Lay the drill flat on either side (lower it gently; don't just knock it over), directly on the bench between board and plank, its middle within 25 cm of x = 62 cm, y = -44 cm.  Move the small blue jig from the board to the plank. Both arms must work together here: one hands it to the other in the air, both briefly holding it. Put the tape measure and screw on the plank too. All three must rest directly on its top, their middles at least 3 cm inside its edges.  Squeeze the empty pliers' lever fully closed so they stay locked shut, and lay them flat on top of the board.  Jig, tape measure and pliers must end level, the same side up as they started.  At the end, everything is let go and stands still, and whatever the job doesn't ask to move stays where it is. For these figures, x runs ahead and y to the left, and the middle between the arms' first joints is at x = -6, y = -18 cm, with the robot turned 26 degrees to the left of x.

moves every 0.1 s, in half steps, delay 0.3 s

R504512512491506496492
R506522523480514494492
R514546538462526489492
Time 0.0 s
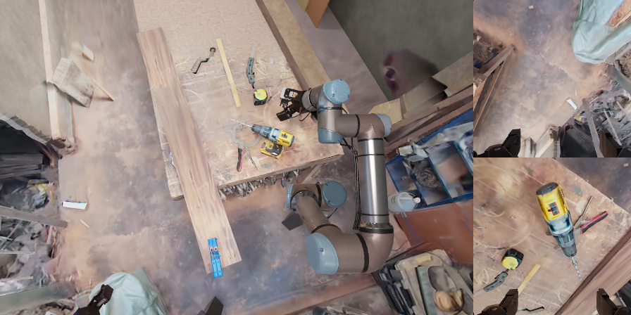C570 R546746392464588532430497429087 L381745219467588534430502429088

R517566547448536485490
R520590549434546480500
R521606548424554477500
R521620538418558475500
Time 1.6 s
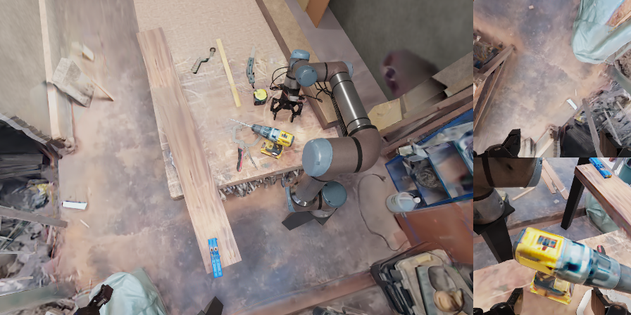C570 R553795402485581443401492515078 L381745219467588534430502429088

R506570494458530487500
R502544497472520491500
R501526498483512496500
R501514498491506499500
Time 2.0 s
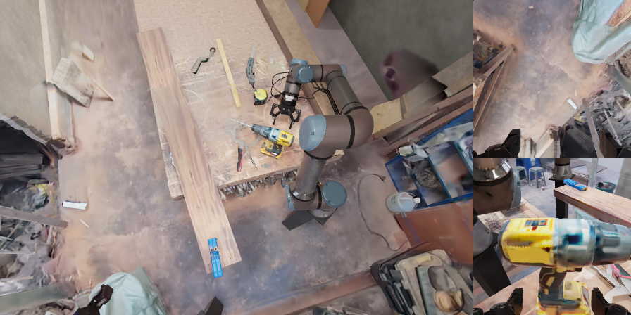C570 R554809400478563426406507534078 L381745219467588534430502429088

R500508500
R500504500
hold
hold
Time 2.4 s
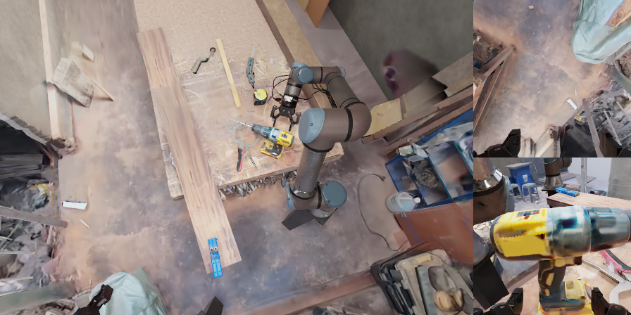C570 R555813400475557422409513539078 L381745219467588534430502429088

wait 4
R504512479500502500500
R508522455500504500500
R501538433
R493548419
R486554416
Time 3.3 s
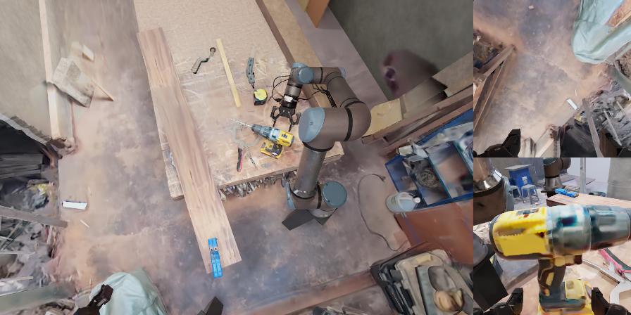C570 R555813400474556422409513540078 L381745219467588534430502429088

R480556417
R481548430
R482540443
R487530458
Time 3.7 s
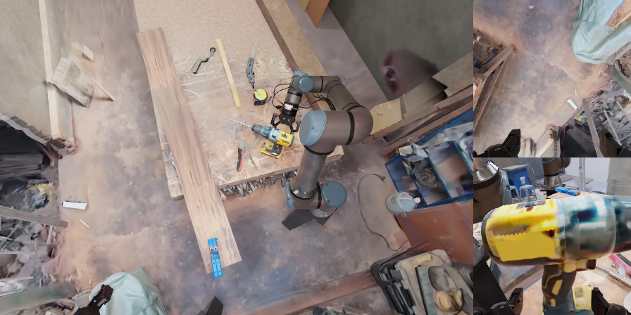C570 R555818392473556422410513541078 L381745219467588534430502429088

R488522468
R493514478
R494508487
R497504493501500498460
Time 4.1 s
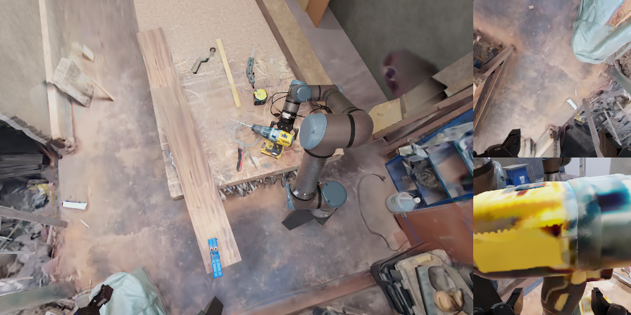C570 R552824383473556422410513541078 L381745219468588534430502429088

R498500496501500498460
R498498499501500498460
hold
R500496500500500500460
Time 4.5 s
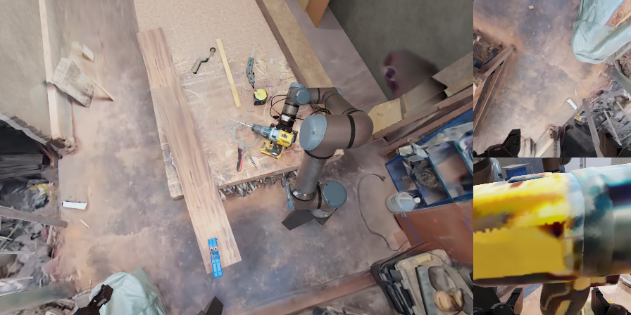C570 R552826381473556422410513541078 L381745219468588534430502429088

R503496499500500500460
R503484499500500500460
R500472500500500500460
R500468500
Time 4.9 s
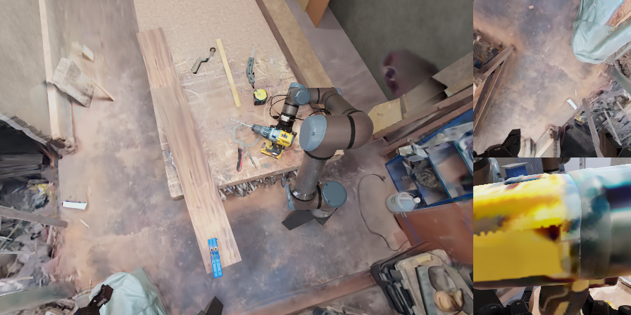C570 R551825381473557422410513541055 L381745219468588534430502429088

R499466502
R499474502
R499482502
R499490502
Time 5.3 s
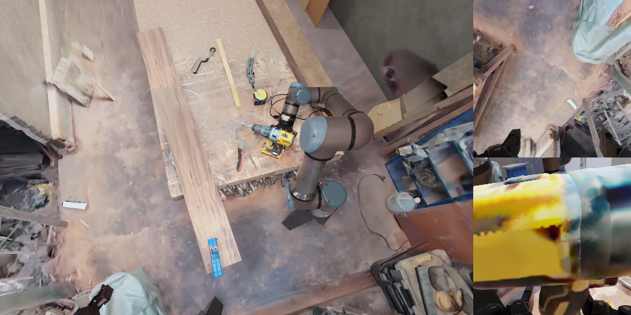C570 R552824381473557422410514541055 L381745219468588534430502429088

R498494503
R498496503
hold
hold
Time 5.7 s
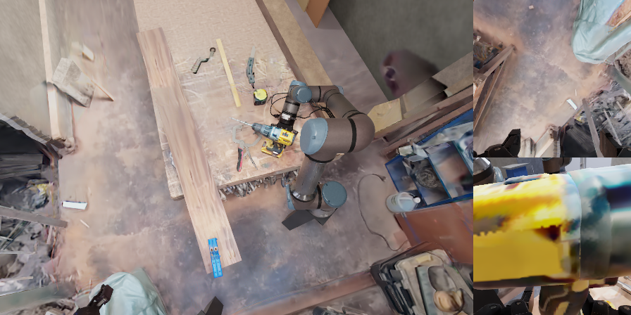C570 R552821381473557422410514541055 L381745219468588534430502429088

hold
hold
hold
hold
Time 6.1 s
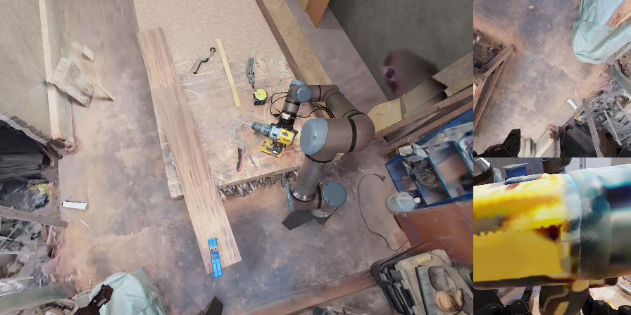C570 R551820381473557422410514541055 L381745219468588534430502429088

R511502505509504494490
R521502512519508489490
R541504522539516478490
R556504532554522469490
R571506542568528459490
R581508548578532451490
R589514554582534444490
R591520558584536441490
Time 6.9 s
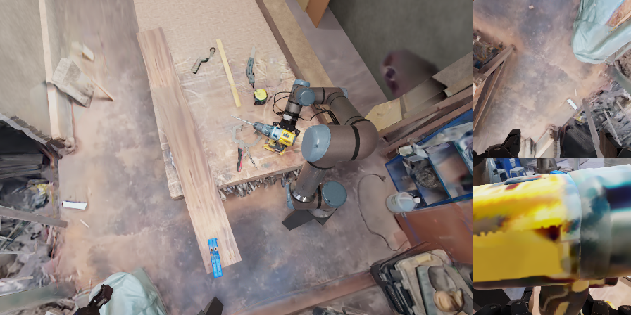C570 R554820383474566430412514546055 L381745219468588534430502429088

R595528560585538436490
R595534560584538433490
R596542558581538431490
R597548559581538428490
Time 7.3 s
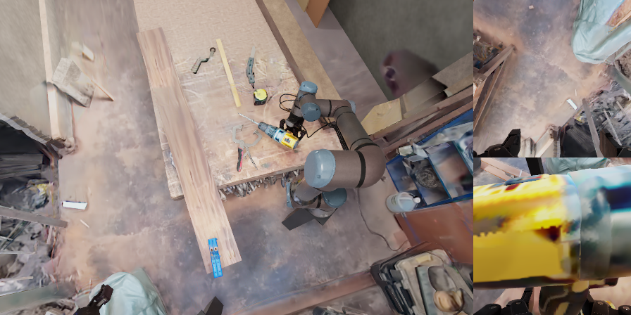C570 R565823389485591462424514563055 L381745219468588534430502429088

R592556556577534426490
R587564553574532427490
R572568543567528431490
R559570534558522438490
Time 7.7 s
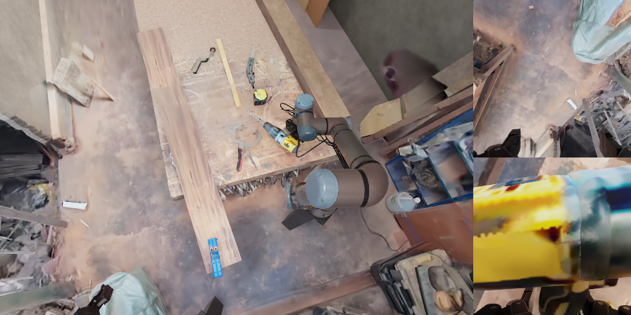C570 R577828396510599495438510578055 L381745219468588534430502429088

R542560523546516449490
R531552515535512461490
R519534508525506473490
R511520505515504484490
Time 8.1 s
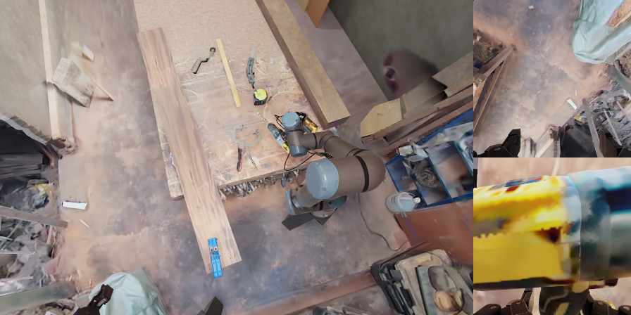C570 R586837402539590518450504586055 L381745219468588534430502429088

R508508503508502491490
R505502503505502496490
R503498502
R503498502
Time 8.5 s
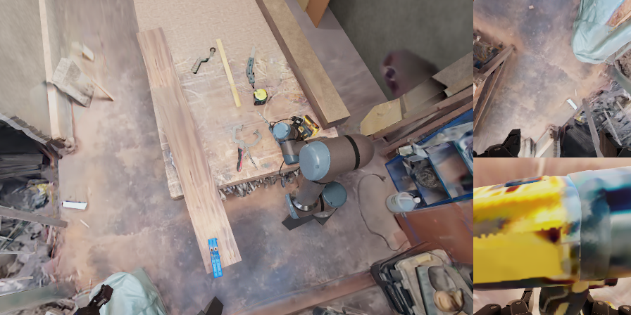C570 R588843403550582526453501588055 L381745219468588534430502429088

R503498502
hold
hold
hold
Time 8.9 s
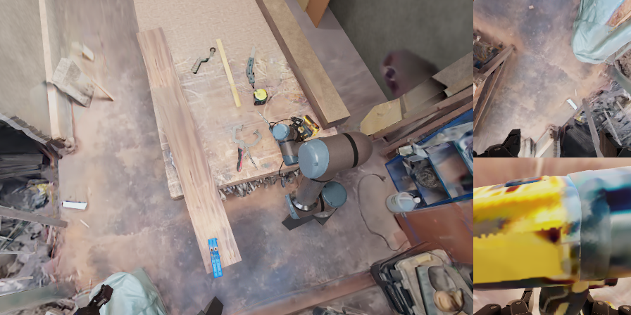C570 R589843403551581527453500588055 L381745219468588534430502429088

R500504500
R500506500
R500508500
R500508500
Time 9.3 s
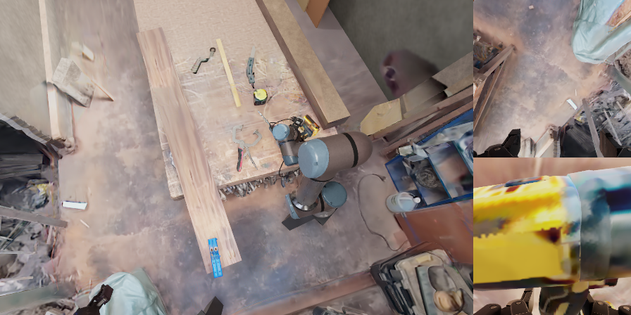C570 R589843404552581527454500589055 L381745219468588534430502429088

R498508499
R498508499
R498508499
R498510499
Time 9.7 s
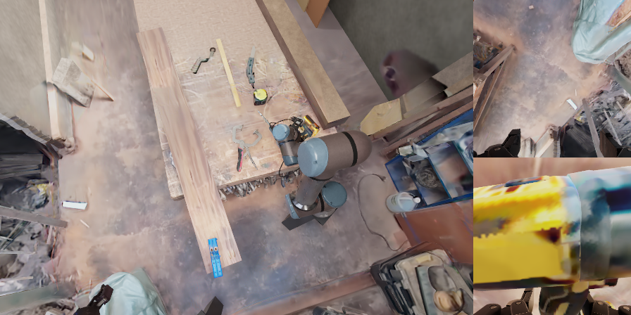C570 R589843404552581527454500589055 L381745219468588534430502429088

R500500500
hold
R499498497
hold
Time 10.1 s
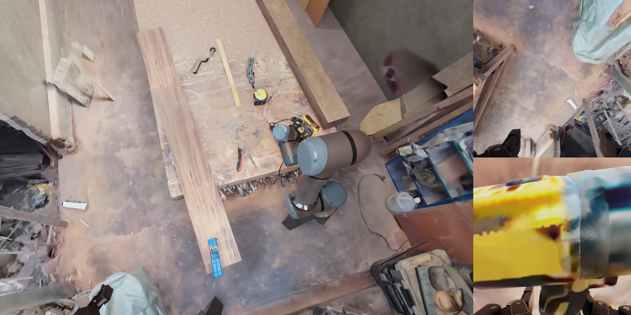C570 R589844404552581528454499589055 L381745219468588534430502429088

hold
hold
R498500499500500500526
R498500499500500500526
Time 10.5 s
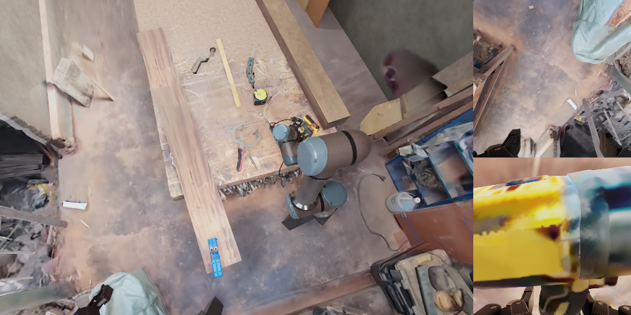C570 R589844404552581527454500589055 L381745219468588534430502429088

R498500499500500500526
R498500499500500500526
R489486495500500500522
R481474490500500500506
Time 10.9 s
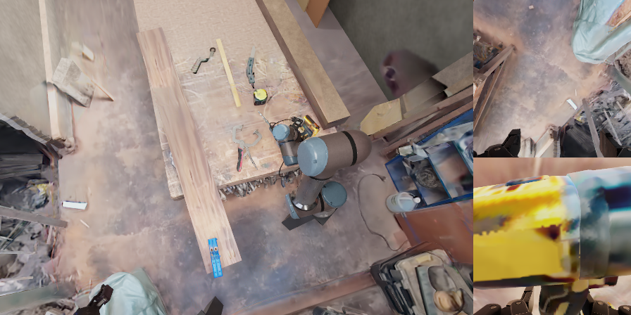C570 R589844404552581527454500589056 L381745219468588534430502429088

R459440478
R442410469
R399406457492484504500
R364410449483468511500
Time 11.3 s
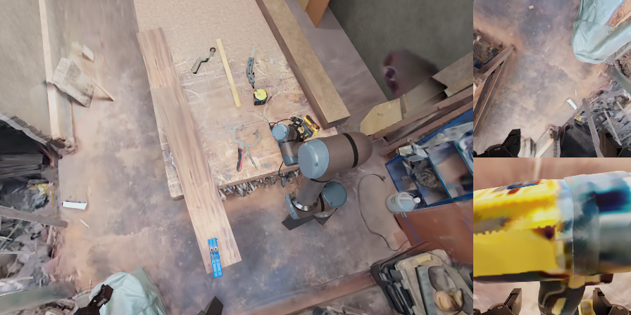C570 R588842403552581528454499589080 L381745219468588534430502429088

R329442443472446517500
R306470442461430522500
R293496440454418527500
R284510442451412527500
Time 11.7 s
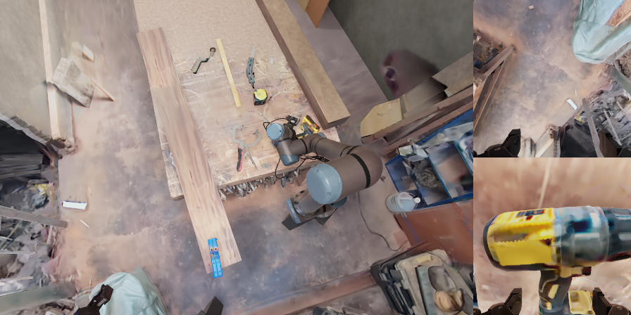C570 R580833400550582528451500587080 L381745219468588534430502429088

R282518443449408531500
R280522441449406531500
R286524443450408529500
R292524445452410529500
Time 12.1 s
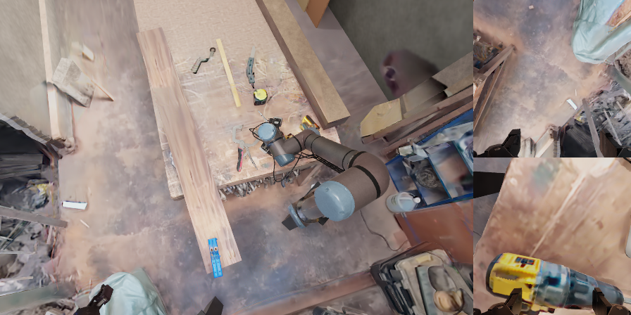C570 R556829393534590527428507569080 L381745219468588534430502429088

R319522451457420525500
R342518456463432524500
R381514467472448517500
R411512475480462513500
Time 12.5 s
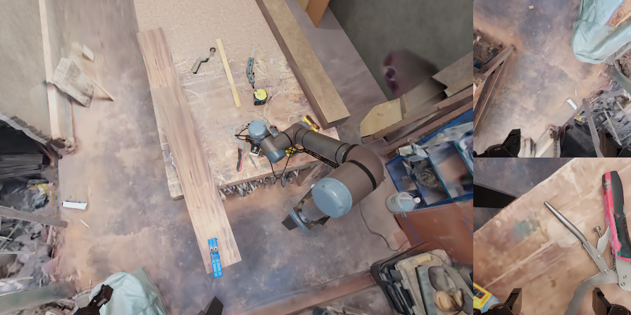C570 R527832386511598514405507530080 L381745219468588534430502429088

R443508484486476507500
R468506491492486504500
R483506493494492501500
R492504497
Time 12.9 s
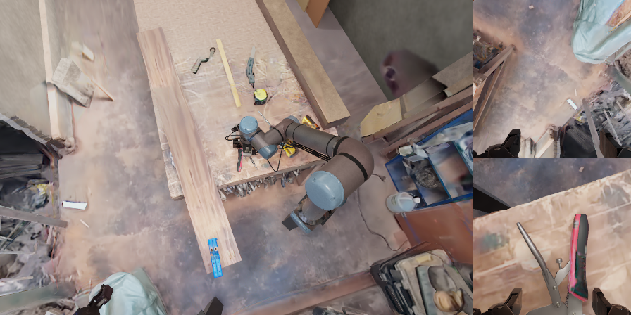C570 R511834382501600503400501506080 L381745219468588534430502429088

R497504498
hold
hold
hold
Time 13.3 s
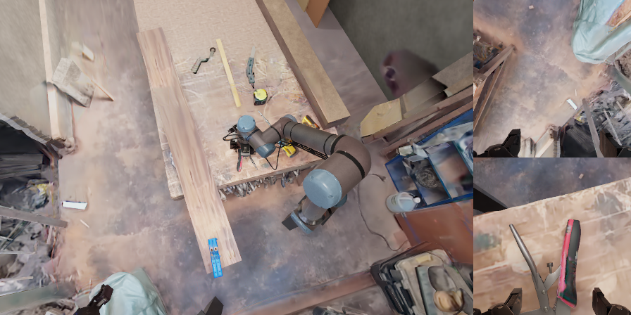C570 R508834381500600500400500502080 L381745219468588534430502429088

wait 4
R502522501
R502546501
R502564501
R502574501
R502566501
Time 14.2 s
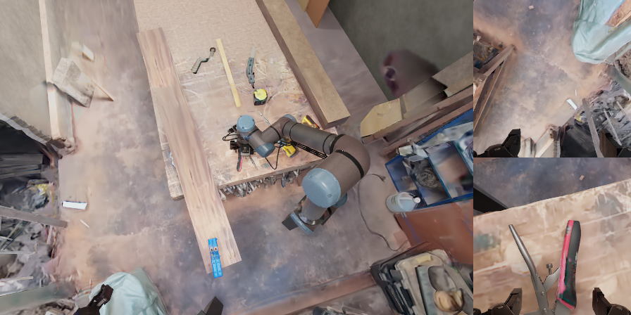C570 R508835381500600500400500501080 L381745219468588534430502429088

R502554501
R500544500
R501536498
R501524498
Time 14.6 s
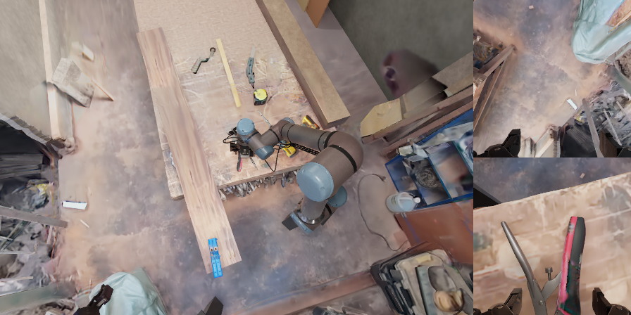C570 R508842381500600500400500501080 L381745219468588534430502429088

R501516498
R501508498499500502460
R501504498499500502460
R500502500499500502460
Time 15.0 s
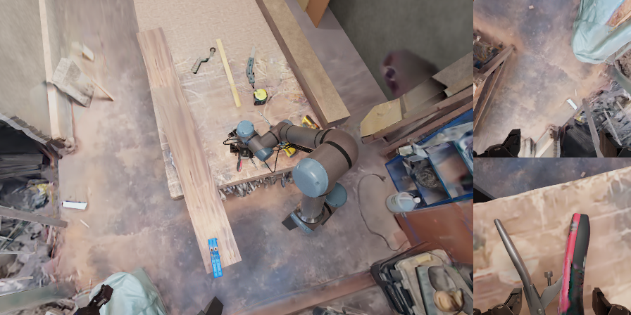C570 R508847381500600500400500501080 L381745219468588534430502429088

hold
R502500501500500500460
R503500499501500498460
R503500499501500498512
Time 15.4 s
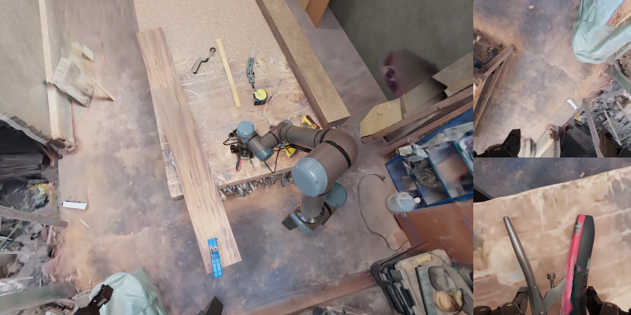C570 R508848381499600500400499501068 L381745219468588534430502429088

R503500499501500498512
R502500518501500498512
R504502538500500500512
R503502550500500500510
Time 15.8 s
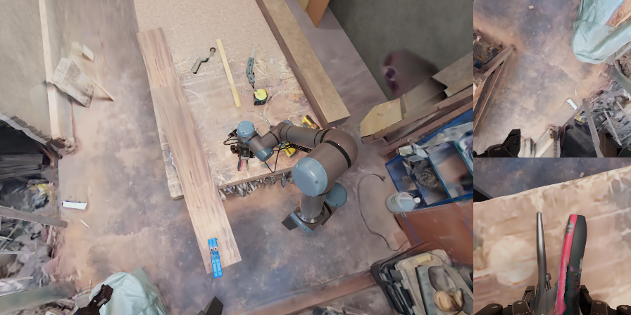C570 R508848381499600500400499501053 L381745219468588534430502429088

R499498557
R498498544
R497498529
R498498518500500500460
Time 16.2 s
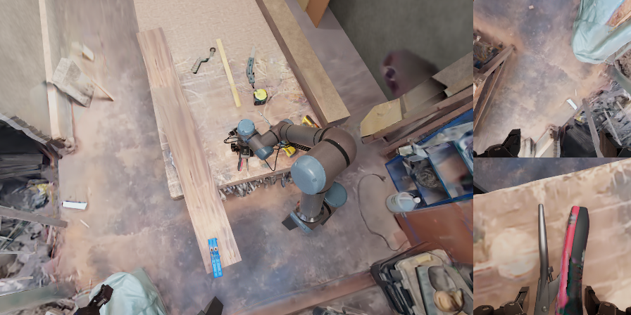C570 R509848383500600500400500501065 L381745219468588534430502429088

R499496509500500500460
R499496504500500500460
hold
R498472499500500500460
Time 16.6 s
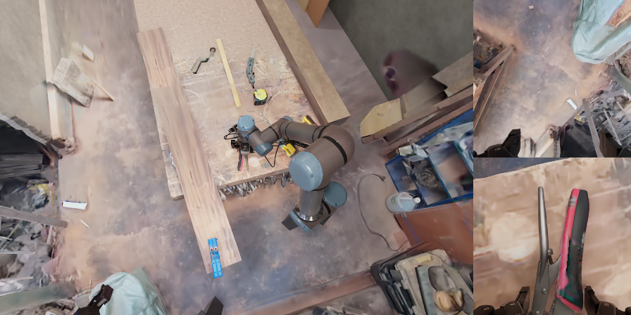C570 R508848388499600500400499501064 L381745219468588534430502429088

R498448499500500500460
R498434499500500500460
R499428497
R499444497
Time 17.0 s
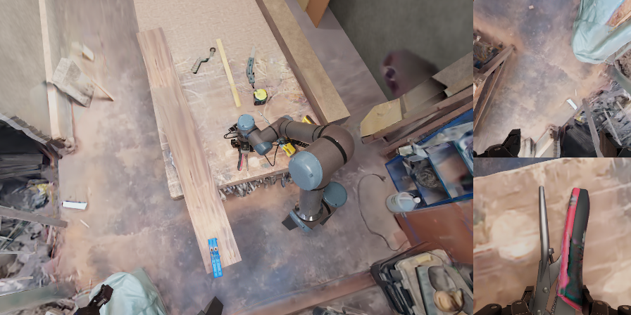C570 R508847389500600499400500501054 L381745219468588534430502429088

R499462497
R499478497
R499488497
R499494497
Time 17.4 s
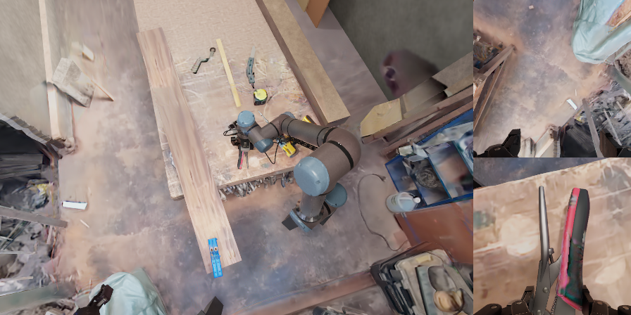C570 R508840389500600499400500501054 L381745219468588534430502429088

hold
hold
hold
hold
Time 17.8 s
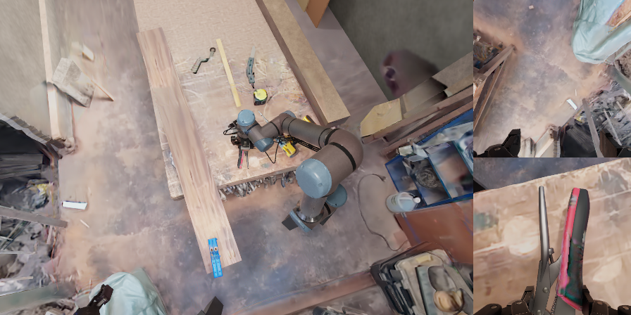C570 R508838389500600499400500501054 L381745219468588534430502429088

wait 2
R476498496500496500490
R452494493500494500490
R406484486500488500490
R370476479500484500490
R334470472500478500490
R310466468500476500490
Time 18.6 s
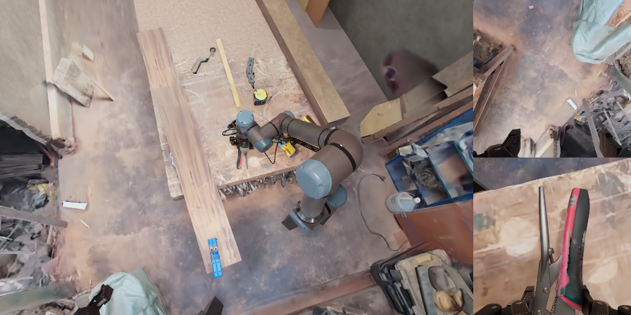C570 R506837388499600500400499500054 L381745219468588534430502429088

R293462465500472500490
R286460462500472500490
R281460461500472500490
R280460460500472500490
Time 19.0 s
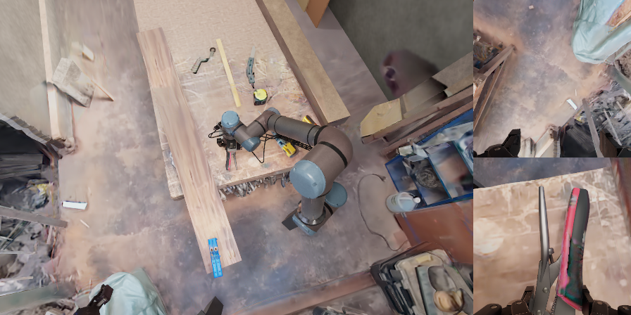C570 R491834386499600500400499493054 L381745219468588534430502429088

R282460460500472500490
R284462461500472500490
R310484466498474499490
R333506469498478499490
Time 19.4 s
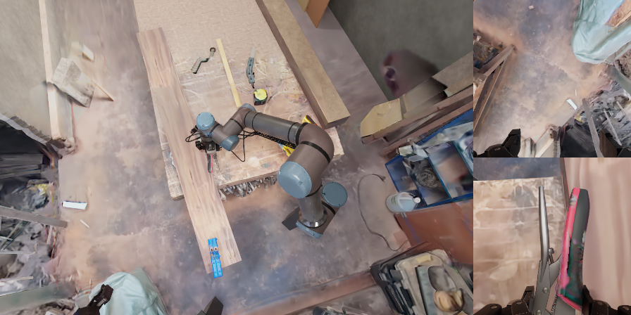C570 R462829381499600500402499480054 L381745219468588534430502429088

R381528477498484499490
R422544484500490500490
R456546490500494500490
R477544495
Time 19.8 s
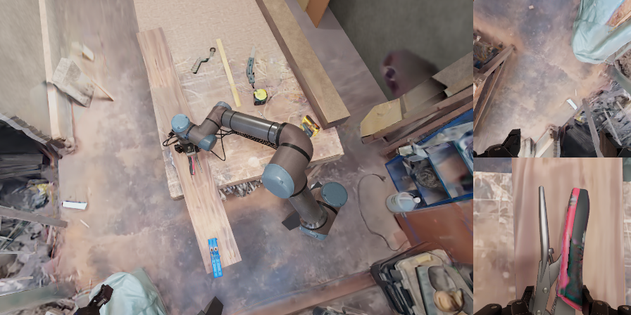C570 R439827377499600499405499470054 L381745219468588534430502429088

R488530500
R493520500
R497510501500500500518
R497506501500500500518
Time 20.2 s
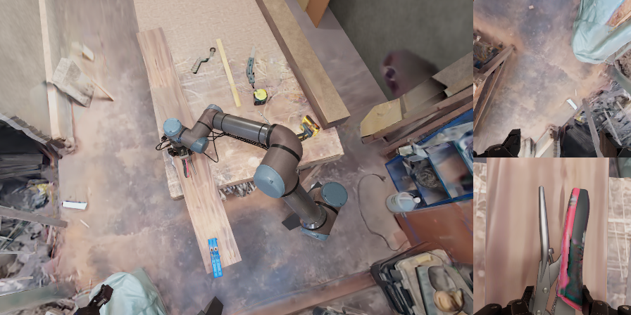C570 R431832376499600499406499467054 L381745219468588534430502429088

R500504500500500500518
R500502500500500500518
R500502500500500500517
hold
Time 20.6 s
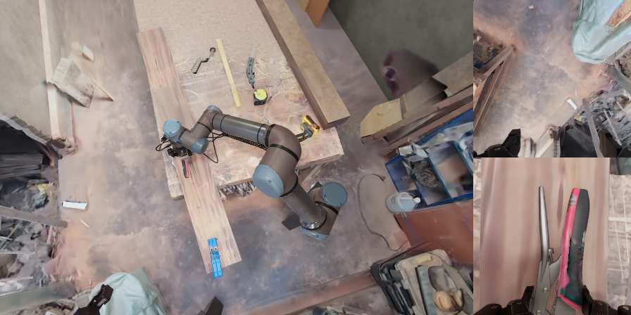C570 R431833376499600499406499467054 L381745219468588534430502429088

hold
hold
hold
hold
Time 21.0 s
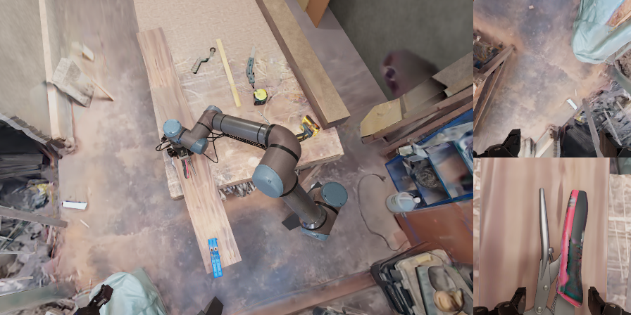C570 R431833376499600499406499467072 L381745219468588534430502429088

hold
R500470500 L518514502500504500478
R500442500 L537530505498506499478
R524412499503480507494 L573560512497514498478
R545386501503460517494 L604584516496518499490
R575394499507438526494 L633608520494524498491
R597410499507420533490 L655626523494528498500
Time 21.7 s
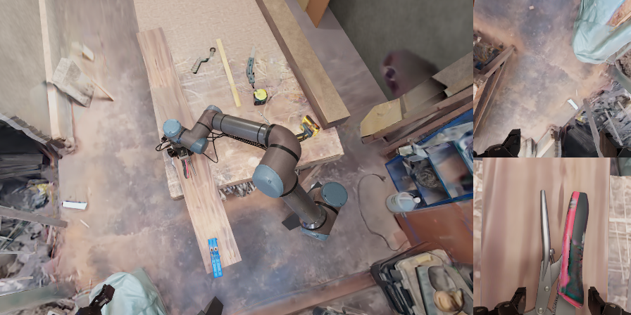C570 R431832375500600499406499466072 L383746220468588535429502430082

R612426497510410540500 L667638526492532497500
R619436497510404543500 L674644526492532497500
R623442495512400544500 L677648525492534497500
R626446494512400544500 L679648527492534497500
